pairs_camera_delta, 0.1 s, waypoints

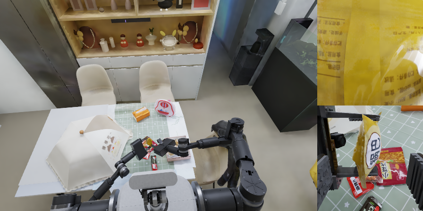R -21 284 1198, -62 -4 79, 71 -45 54, 55. L -78 290 1277, 72 -45 53, -34 -89 -29, 76. Camera 1342, -2 -64 -77

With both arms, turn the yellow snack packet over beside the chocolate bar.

R: position x=-52 y=+2 z=+58 rotation rx=-0.5 ry=+0.7 rz=-0.1 grip=+1 | L: position x=+0 y=+0 z=+0 rotation rx=+0.1 ry=-0.2 rz=+0.4 grip=-3
